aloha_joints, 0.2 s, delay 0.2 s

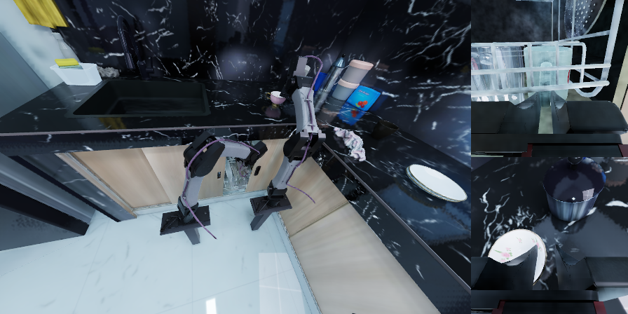R joints -10 96 125 -53 25 17, 413 -364 62, 75 -56 -35, -63 -77 -12, 28. L joints -65 107 75 -35 -59 118, 318 -69 -197, 86 18 -48, -19 98 1, 13. Camera -260 122 335, 65 -23 -72, -22 -97 11
[-1.141, 1.866, 1.311, -0.611, -1.025, 2.052, 0.16, -0.180, 1.672, 2.190, -0.920, 0.432, 0.305, 0.32]

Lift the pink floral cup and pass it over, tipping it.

[-1.139, 1.863, 1.309, -0.608, -1.032, 2.055, 0.31, -0.180, 1.676, 2.200, -0.925, 0.431, 0.305, 0.00]
